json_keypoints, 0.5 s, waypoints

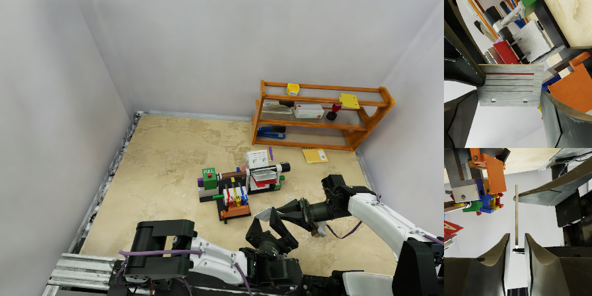R 192 -127 143, -8 82 -57, -99 0 14, 17. L 182 -81 135, 90 -28 -32, -11 56 -82, 75. Camera -83 53 819, 62 4 -79, 8 -100 2
{"right": {"points": [201.5, -224.9, 211.2, 210.8, -127.0, 140.0, 173.8, -126.9, 145.1]}, "left": {"points": [73.0, -47.5, 173.1, 176.2, -54.6, 95.9, 186.9, -108.2, 173.7]}}

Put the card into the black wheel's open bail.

{"right": {"points": [216.0, -262.1, 248.3, 229.1, -167.6, 172.9, 191.0, -172.1, 170.5]}, "left": {"points": [73.3, -46.9, 175.4, 176.9, -59.4, 103.8, 186.3, -103.6, 170.4]}}
